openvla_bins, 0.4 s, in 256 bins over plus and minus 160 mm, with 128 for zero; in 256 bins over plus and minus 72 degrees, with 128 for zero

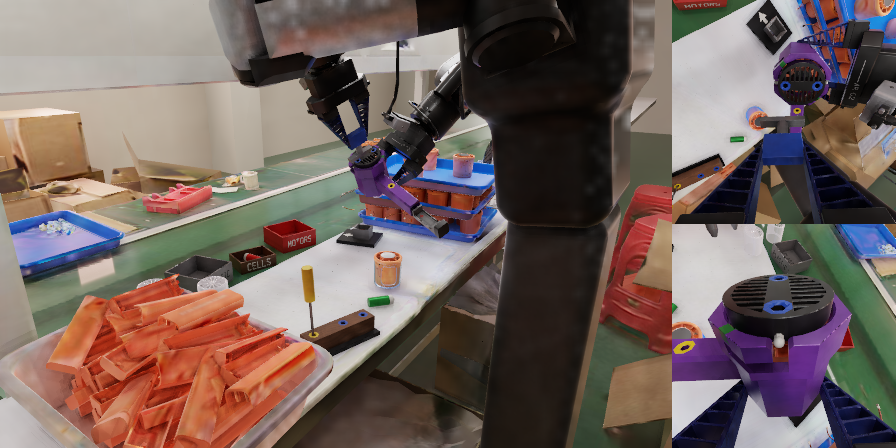R 90 -95 1049, -69 72 2, -53 -53 66, 68. L 38 -169 905, 35 77 54, 81 -54 24, 40. Camera 439, -1 -94 -34

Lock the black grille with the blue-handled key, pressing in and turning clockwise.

128 128 128 128 128 128 65 132 119 148 131 129 127 0
